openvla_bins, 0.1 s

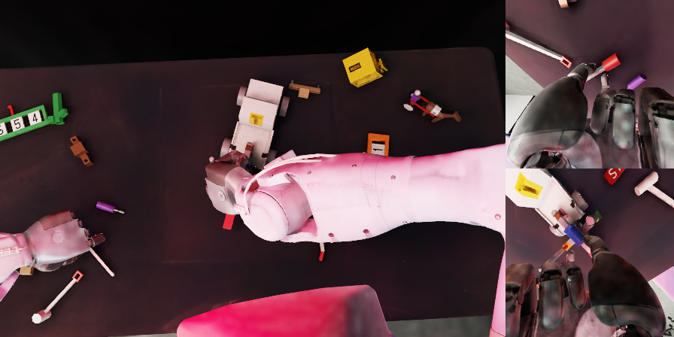R -27 20 852, 13 -30 94, 97 24 -6, 35, tips -54 -66 200, -49 -110 200, -28 -75 101, -8 -76 93, 11 -84 84. L -345 159 914, -2 17 99, 73 -67 13, 20, tips -46 80 194, -45 108 192, -28 79 97, -7 80 91, 12 87 82. Camera 946, 0 -20 -98

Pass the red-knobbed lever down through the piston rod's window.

128 128 128 128 128 128 101 128 128 128 128 128 128 128 128 128 128 128 128 128 128 128 128 128 129 128 128 128 59 128 128 128 128 128 128 128 128 128 128 128 128 128 128 128
